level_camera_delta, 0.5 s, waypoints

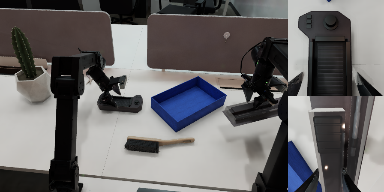R 421 541 583, 7 100 0, 24 -1 -97, 39. L -130 654 733, 50 86 -7, -12 -1 -99, 87. Camera 698, 0 65 76, 100 0 0

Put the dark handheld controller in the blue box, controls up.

R500500500500500500461 L509516500500499500501
